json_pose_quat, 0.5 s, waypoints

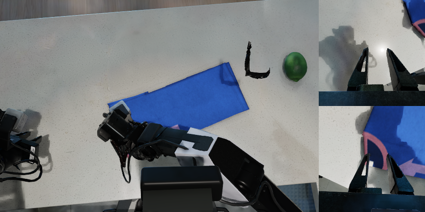R 293 111 76, 27 22 -94, 50 -86 -6, 29. L 282 342 162, 49 -23 -84, -32 -94 7, 29. Camera 141 30 1014, 25 0 -97, -1 -100 0
{"right": {"position": [0.293, 0.111, 0.076], "rotation": [0.075, -0.952, -0.250, -0.163], "gripper": 0.029}, "left": {"position": [0.282, 0.342, 0.162], "rotation": [0.078, 0.948, -0.148, 0.271], "gripper": 0.029}}

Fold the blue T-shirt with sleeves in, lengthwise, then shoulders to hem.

{"right": {"position": [0.292, 0.133, 0.065], "rotation": [0.084, -0.956, -0.234, -0.158], "gripper": 0.030}, "left": {"position": [0.277, 0.358, 0.169], "rotation": [0.050, 0.945, -0.140, 0.292], "gripper": 0.030}}
